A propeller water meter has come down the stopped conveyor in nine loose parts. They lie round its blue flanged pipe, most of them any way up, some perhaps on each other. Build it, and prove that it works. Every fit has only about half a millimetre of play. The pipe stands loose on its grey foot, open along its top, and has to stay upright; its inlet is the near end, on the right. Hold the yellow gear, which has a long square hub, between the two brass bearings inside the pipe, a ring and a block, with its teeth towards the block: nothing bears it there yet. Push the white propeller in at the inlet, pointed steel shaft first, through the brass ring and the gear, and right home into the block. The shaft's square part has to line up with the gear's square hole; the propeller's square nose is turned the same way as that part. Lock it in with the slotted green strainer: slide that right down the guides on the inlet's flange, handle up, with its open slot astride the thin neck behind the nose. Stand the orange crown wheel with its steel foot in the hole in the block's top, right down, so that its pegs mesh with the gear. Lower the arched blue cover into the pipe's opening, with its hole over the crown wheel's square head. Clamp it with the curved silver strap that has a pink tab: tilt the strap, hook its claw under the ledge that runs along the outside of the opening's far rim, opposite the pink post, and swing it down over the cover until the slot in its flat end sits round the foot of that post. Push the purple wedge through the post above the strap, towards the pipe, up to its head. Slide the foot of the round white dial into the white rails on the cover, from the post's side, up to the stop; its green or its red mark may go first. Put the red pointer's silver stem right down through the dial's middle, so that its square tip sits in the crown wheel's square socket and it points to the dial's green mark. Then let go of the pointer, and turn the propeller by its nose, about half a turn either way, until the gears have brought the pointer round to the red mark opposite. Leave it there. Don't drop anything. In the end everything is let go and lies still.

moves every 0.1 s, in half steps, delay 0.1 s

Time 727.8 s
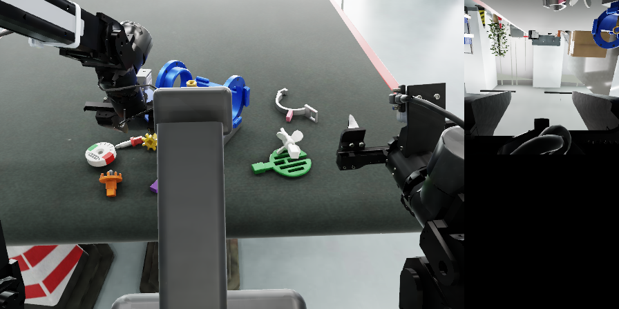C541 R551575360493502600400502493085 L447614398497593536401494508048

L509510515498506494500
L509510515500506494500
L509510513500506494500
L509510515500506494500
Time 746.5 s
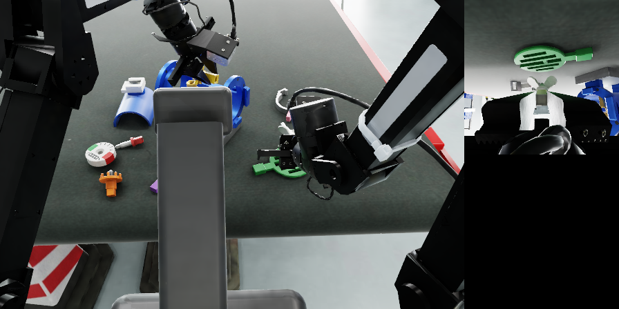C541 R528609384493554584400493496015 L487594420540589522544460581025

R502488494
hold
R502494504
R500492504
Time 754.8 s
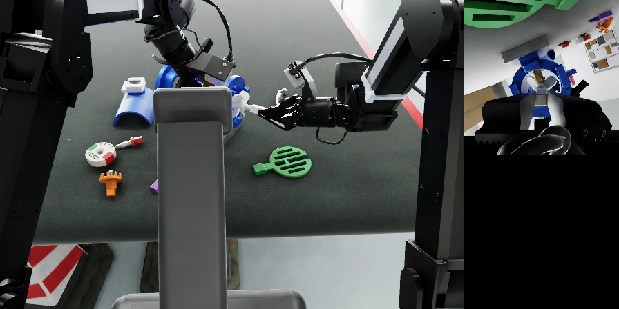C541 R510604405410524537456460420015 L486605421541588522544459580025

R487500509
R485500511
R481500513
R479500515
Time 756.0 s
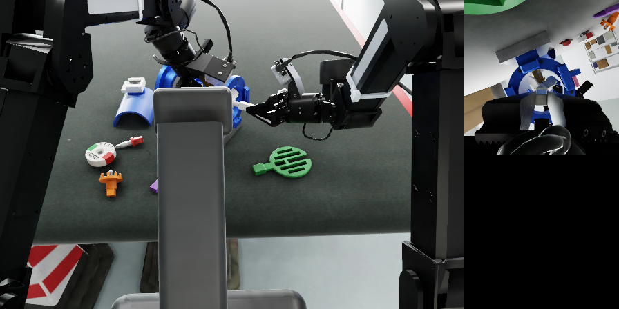C541 R504605409410524537456460420015 L486605421541588522544459580025

R498500504
R498500504
R498500504
R498498502
R498498502
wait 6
R500500502 L500500498498500500516
R502500500 L500500498498500500516
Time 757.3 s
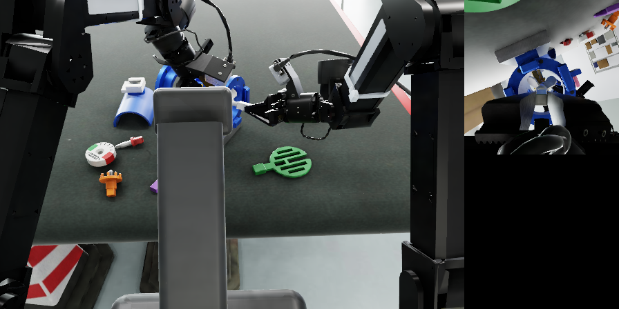C541 R504605409410524537456459420015 L486605420542588521544460580032

L500500500500500500513
L495506512504498504500
L490496507504498504500
L484486503
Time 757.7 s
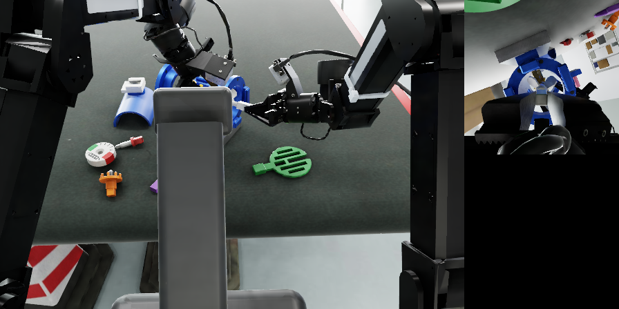C541 R504605409410524537456460420015 L486604420542588521544460580039

L482478497
L480472497
L486482499
L492494502
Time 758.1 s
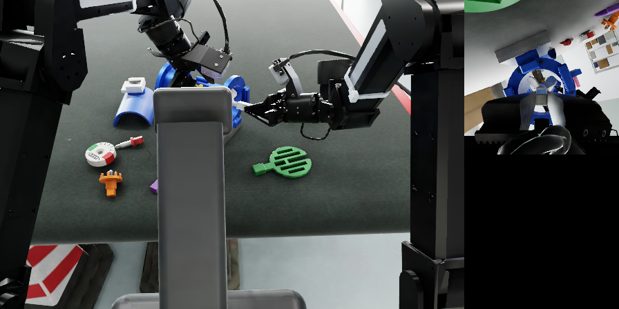C541 R504605409410524537456460420015 L484599419542588521543460581039

R502500502510500495490 L494502502
R502500502521500489490 L496504502
R502500502525502485490 L496502504
R502500502527502486490 L496502504
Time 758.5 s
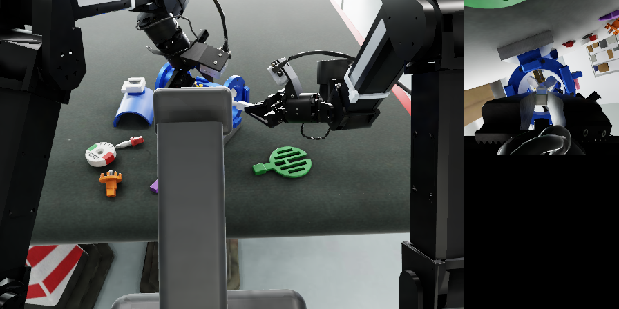C541 R504605409412525540454470417015 L484599419542588521544460581039

R502500502527500486490 L496502504
R502500504529500486490 L496504502
R502500502529500486490 L498504500
R502500504529500486490 L498502500
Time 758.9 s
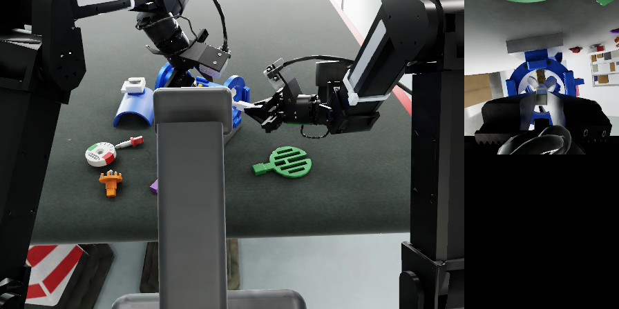C541 R504605409414526544452489413015 L484599420541589522544460580039

R502500502519500491514
R502500502508500496512
R502498500502498498509
R499500490498494502500
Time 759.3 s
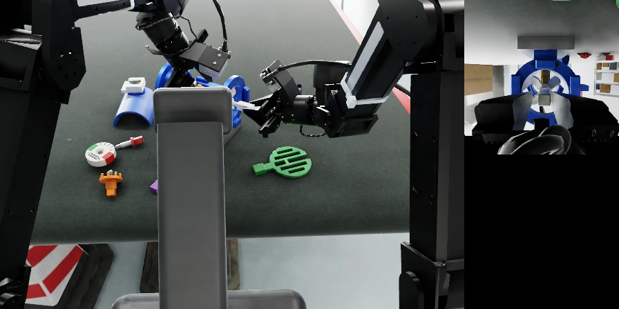C541 R504604410417526549449500414026 L483600420541589522544460580039

R499502490498494502500
R499504490498494504500
R513498481498494504500 L492484498
R530494474 L486468493
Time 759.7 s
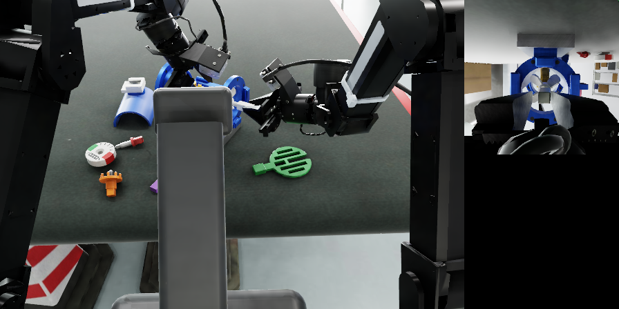C541 R506604409416525548450498413026 L483599419541589521544461581039

R546486471498494494500 L473454482500494498500
R552478467499490486500 L463444476500488494500
R544484467497486476500 L456460469497476490500
R534492470496482470500 L456478467495468486500
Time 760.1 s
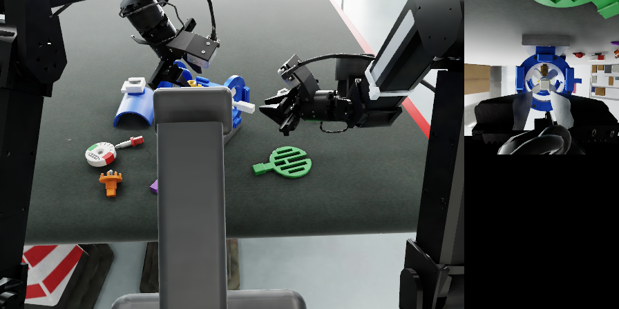C541 R515599405417534544454504411026 L474591414541588525535460585039

R524498471494478464513 L458486469495462482521
R522502469494478462513 L458484471497460480521
R518508469494480460507 L456480471497460480512
R516510469494480462500 L456480471497460480500
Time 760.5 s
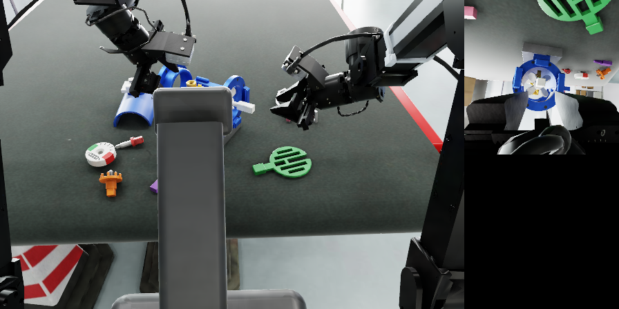C541 R519598401422552534466511407038 L465590409541585531512461591060

R512510471494480462500 L456482471497460480500
R508510470496480462500 L456482471497460482500
R504510470496480462500 L456482471497460482500
R502510472496480462500 L456482471497460480500
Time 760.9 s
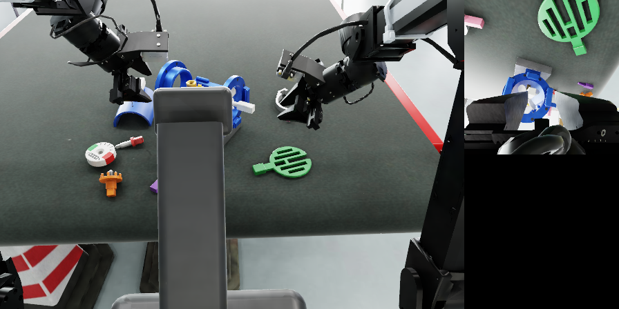C541 R520600397434570525481516403038 L455588402540583540484464592060

R500512474496480462500 L454482471497460480500
R500514474494480462500 L454482471497460480500
R496518474494480462500 L454482471497462482500
R494522472494482462500 L454482469497462482500
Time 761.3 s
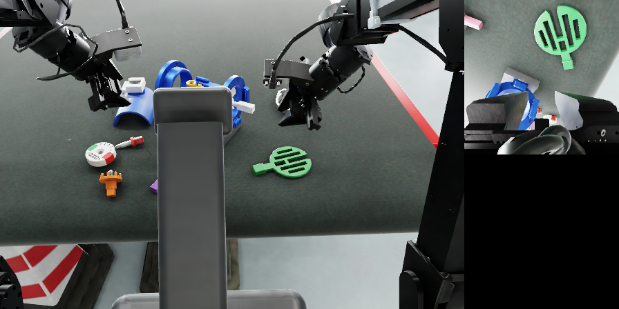C541 R519601394450585517498519402038 L444586396537580547458469585060

R490526471494482462500 L454482469499462482500
R488526473494482462500 L454482469499460482500
R483530475494482462500 L454482471499460482500
R482532473494482462500 L454484471497460482500
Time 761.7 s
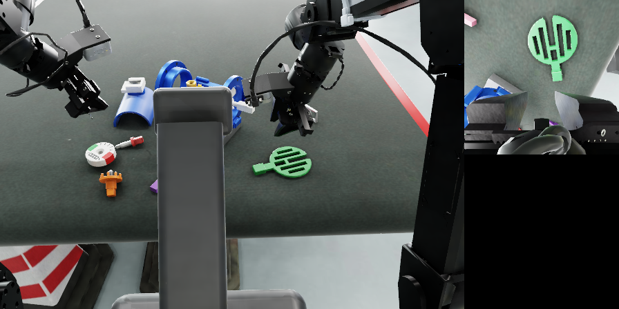C541 R516606390471595512514516402038 L434584389531578554435476572060

R477534475494484462500 L452484469497460482500
R473536474494484464500 L452484467497462482500
R477552481494490472500 L452484467497462482500
R487560487495494482500 L458486469499464482500
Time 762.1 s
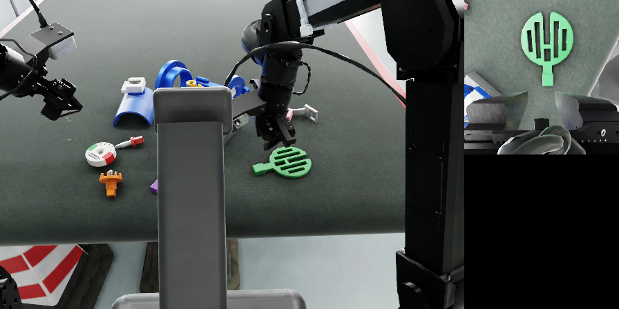C541 R510613386492599508529510405038 L423583382524577559416485553060

R496544496497498490500 L473488480499476488500
R498520498 L477488483499480490500
R498506496 L475488483501480490500
R498504494 L475486483501480490500
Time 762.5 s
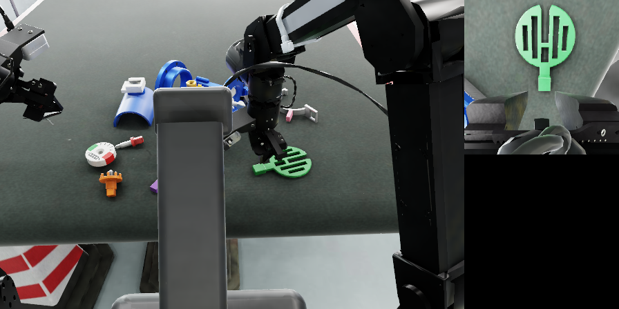C541 R509618386496600508530509405038 L416581377518577562408492537060

R500504494 L483490487500484492500
R500504494 L487492489500486492500
R500504494 L488492491500488494500
R500504494 L490492491500490494500
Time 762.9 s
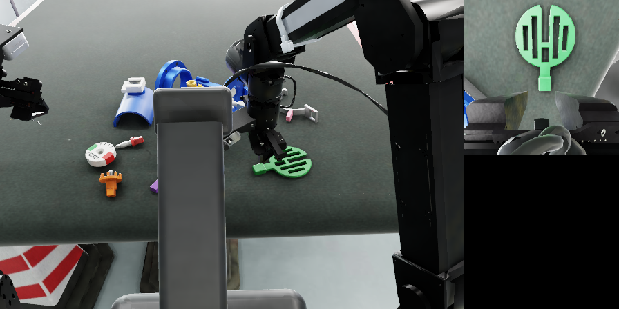C541 R509619386496600508530509405038 L413581375516577562405496530060

R500502496 L490492491502492496500
L490492493502492496500
L490490493502492496500
L496492496502494496500
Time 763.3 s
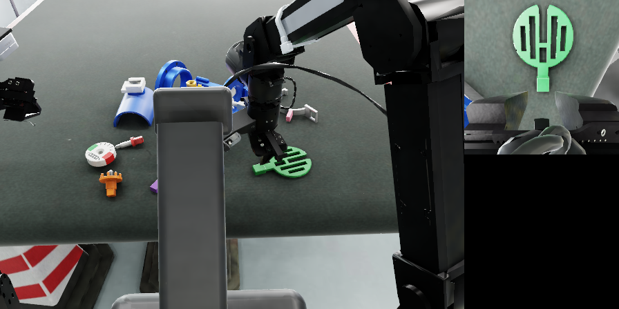C541 R509619386497600507530507405038 L410581374514577562403498524060

L500492500
L502494502
L502492502
L502492502
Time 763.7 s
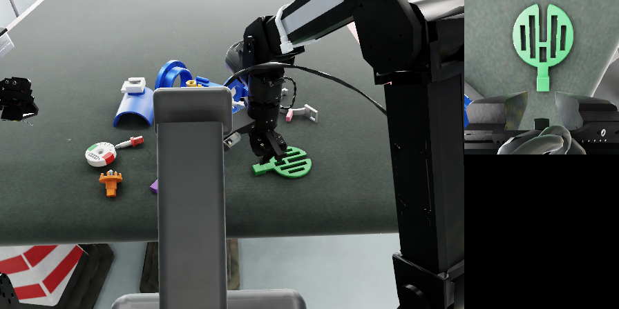C541 R509619386497600507530507405038 L410581373514577563403499523060

L502494502
L502494502
L500494502
L500496502
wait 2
R500516500
R500530500
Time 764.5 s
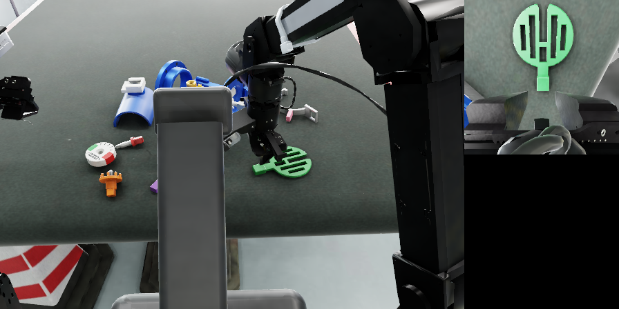C541 R509620386497600506530507405038 L410580373514576563403499523060

R500534500
R498530502
R498522504
R500518504
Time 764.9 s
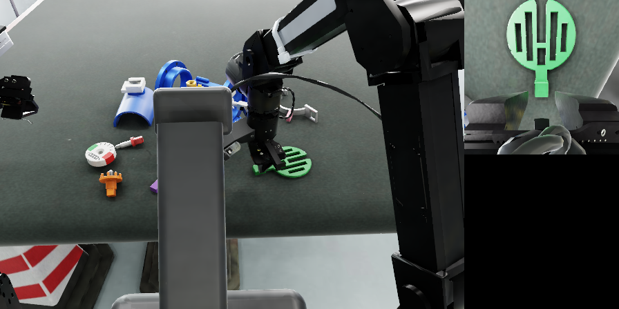C541 R509626386497600506530507405038 L410580373514576563403499523060

R500514502
R500512502
R500508502500500500462
R500504502500500500462
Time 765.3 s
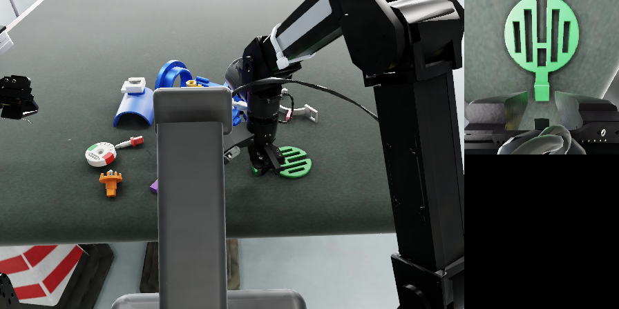C541 R509627386497600506530507405022 L410580373514576563403499523060

R500502500500500502477
R500500500502500502481
R500500502502500502481
R500502500500500500481
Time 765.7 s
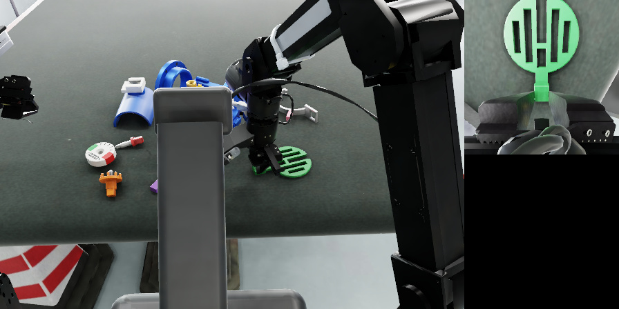C541 R509627386497600506530507405020 L410580373514576563403499523060

R500484500
R500468500
R502444498
R502426498
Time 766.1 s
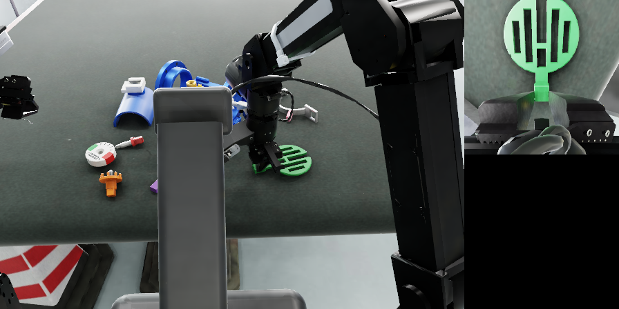C541 R509621386496600506530507405020 L410580373514576563403499523060

R502448498
R502478498
R504496496
R502496500
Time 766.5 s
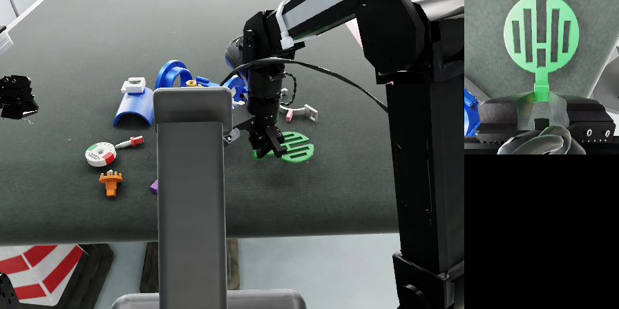C541 R509617385496600506530507405020 L410580373514576563403499523060

R502496500
R502496500
R502496500
R500496502
R500496502
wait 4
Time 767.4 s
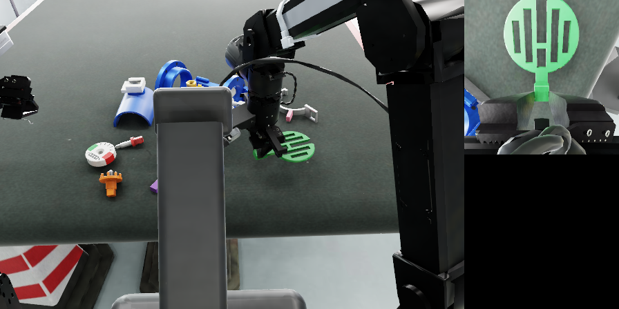C541 R509617385497600506530507405020 L410580373514576563403499523060

hold
R498488506501504512490
R495474512503508522490
R493464518502512534490
R489462517502512540490
R487462517500512542490
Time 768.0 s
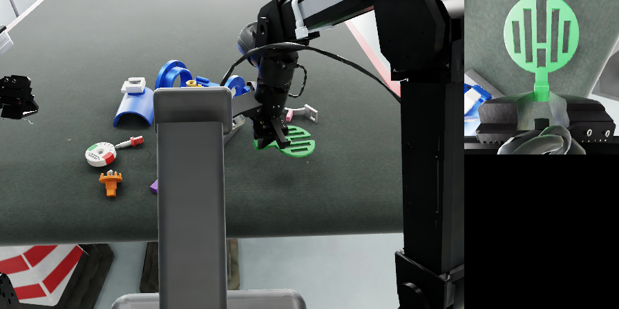C541 R509609389477597509520513403020 L410580373514576563403499523060

R485460517502512542490
R485458519502512542490
R485454519502512542490
R487456519501512544490
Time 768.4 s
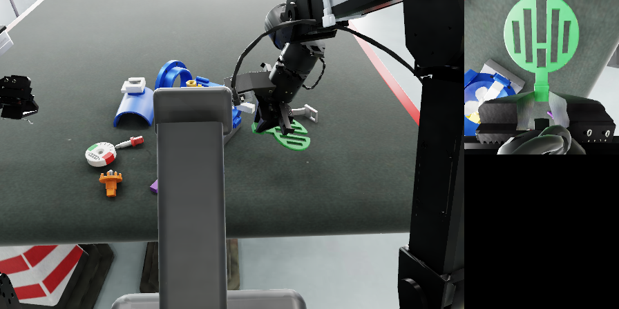C541 R508601392455588513507518402020 L410580373514576563403499523060

R487456519501512544490
R485454521503514544490
R485452521503514544490
R485450521503512544490
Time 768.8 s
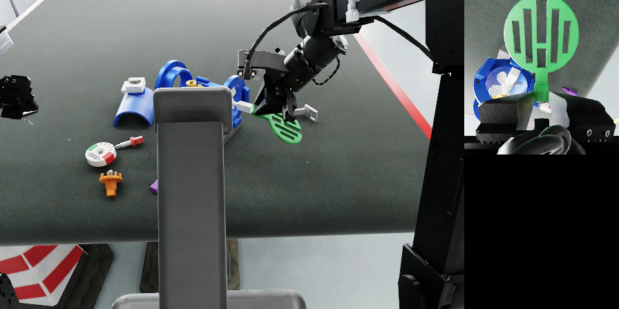C541 R507593396436574519493519402020 L410580373514576563403499523060

R487450521504512542490
R487450521504512542490
R489448521503512544490
R489448523503512544490
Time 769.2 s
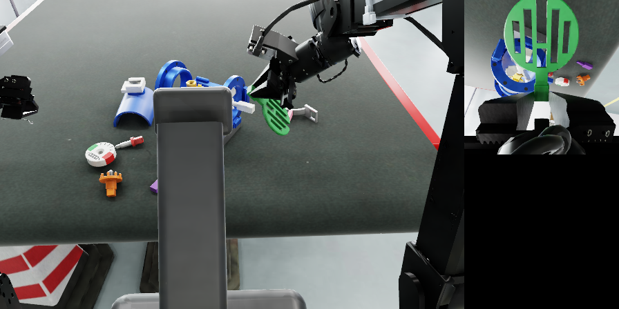C541 R506585400421556527479516404020 L410580373514576563403499523060

R489446523503512544490
R489444523505512544490
R493444522505512544490
R493442524506512542490
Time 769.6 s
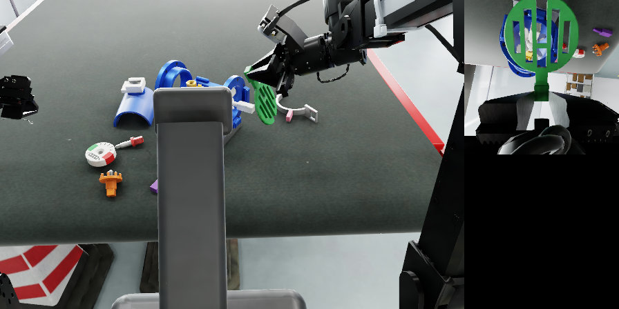C541 R505578403413536534468511406020 L410580373514576563403499523060

R493442524506512542490
R493442522506512542490
R495442522506512542490
R493456522506512538490
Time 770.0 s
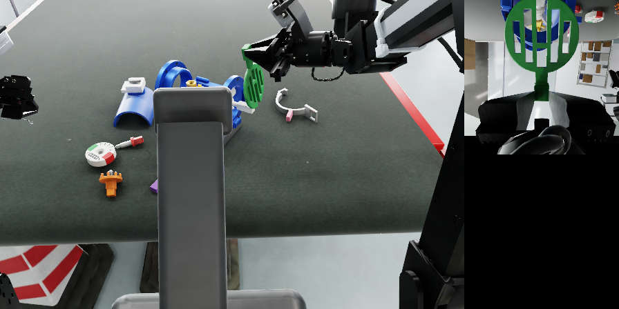C541 R504568407410513543457503410020 L410580373514576563403499523060

R489468523504512532490
R489486519503508520490
R491500514501504510490
R493510510
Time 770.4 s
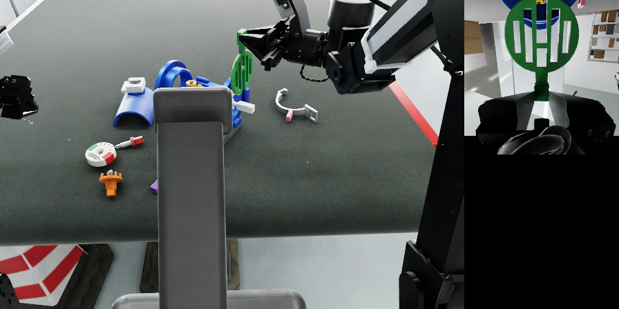C541 R501565410411500546454497411020 L410580373514576563403499523060

R493512510
R491510510
R491508510
R496504508
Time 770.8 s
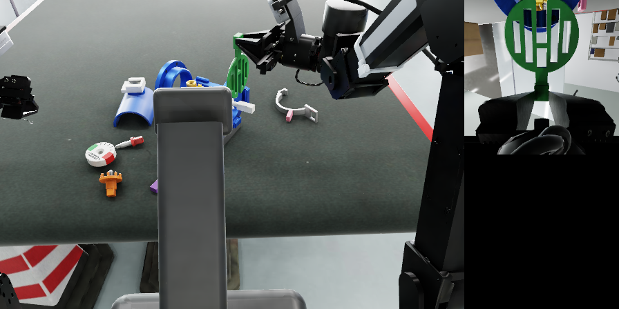C541 R499568411411500546454496411020 L410580373514576563403499523060

R500502506
R502500504
hold
hold
hold
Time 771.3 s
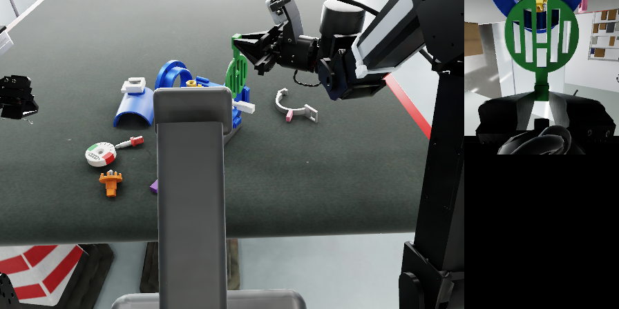C541 R499568411411499546454497411020 L410580373514576563403499523060

hold
hold
hold
hold
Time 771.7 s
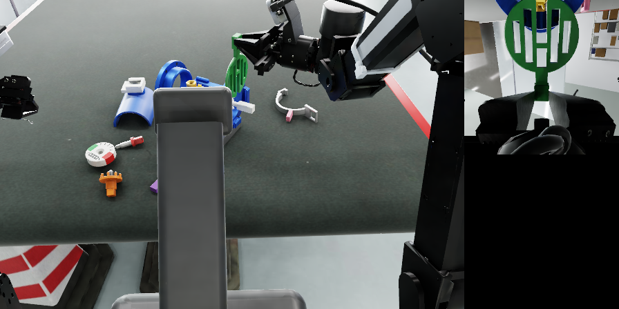C541 R499568411412499547453498412020 L410580373514576563403499523060

R500504500
R500508500500502498490
R496510502
R494510504
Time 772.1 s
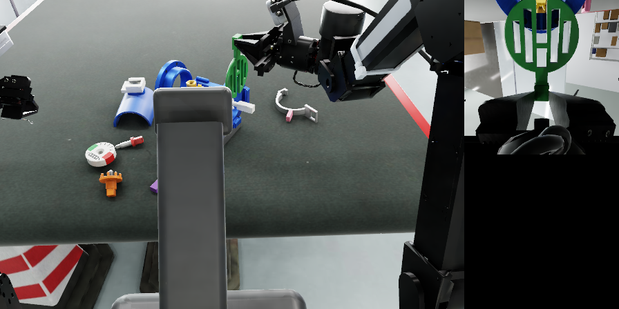C541 R500568412412499548452498412020 L410580373514576563403499523060

R492512504
R492510504
R496508502
R498506500
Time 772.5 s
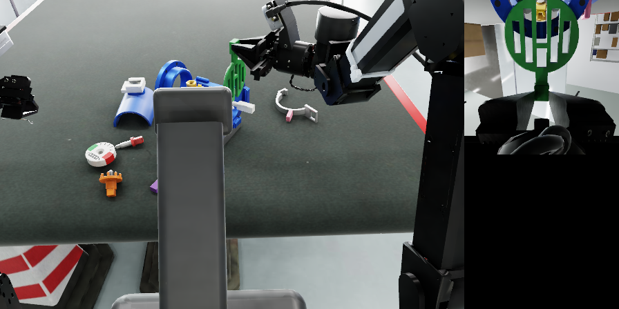C541 R498571412412500547453497412020 L410580373514576563403499523060

R498508500
R498510500
R500516500
R500518498
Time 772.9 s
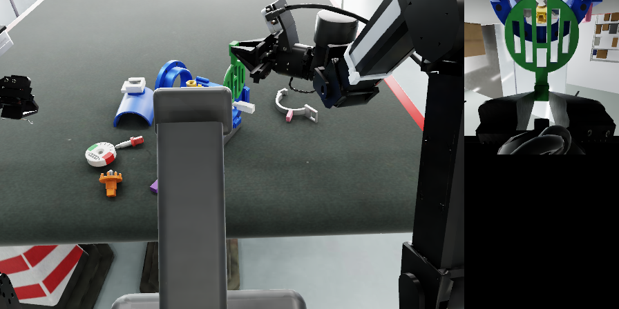C541 R498573412412500548452498412020 L410580373514576563403499523060

R498522498
R500520498
R500520498
R500520498
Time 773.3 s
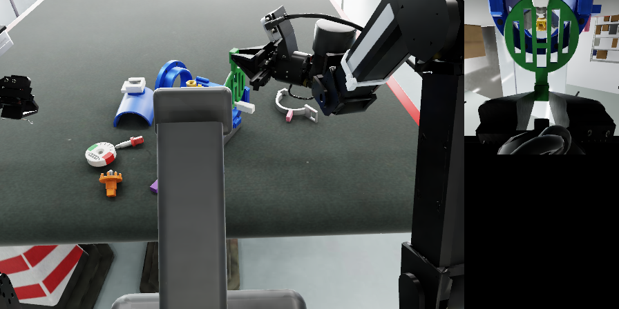C541 R498576412412500548452498412020 L410580373514576563403499523060

R500524498
R500526500
R500518500
R500516498
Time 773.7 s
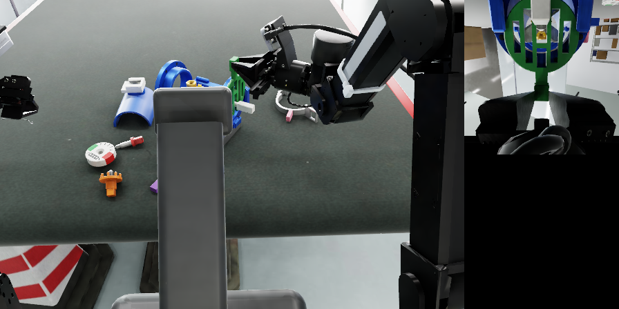C541 R498580412412499548452498412020 L410580373514576563403499523060

R500516498
R500520498
R500514498
R500512498
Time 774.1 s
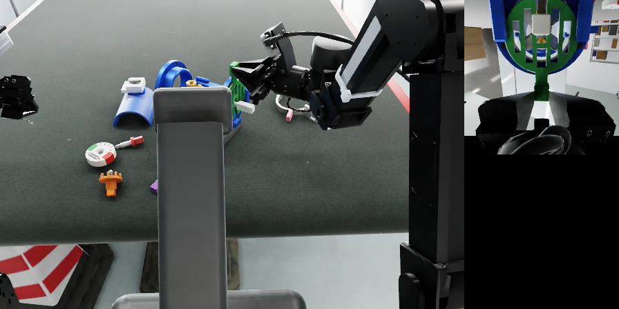C541 R498583412412499548452498412020 L410580373514576563403499523060

R500512498
R500516498
R500514498
R500510498
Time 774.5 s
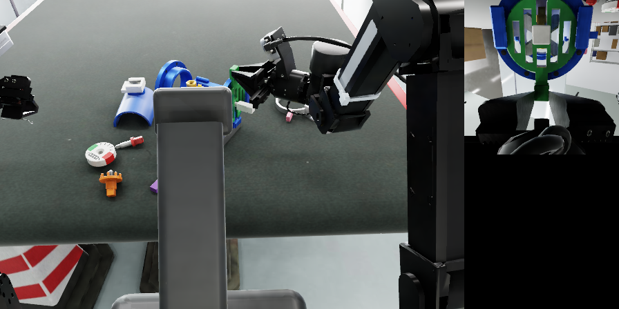C541 R498585412412499548452498412020 L410580373514576563403499523060

R500506498
R500504498
R500504498
R500504498
R500504498
R500504498
R500504498
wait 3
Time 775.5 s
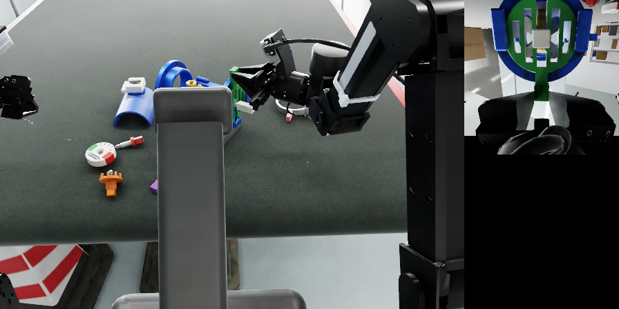C541 R498585412412499548452499412020 L410580373514576563403499523060

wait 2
R500502500500500500514
R500500502500500500512
R500498502500500500509
R502492502
R514490495 L514522493504494500500
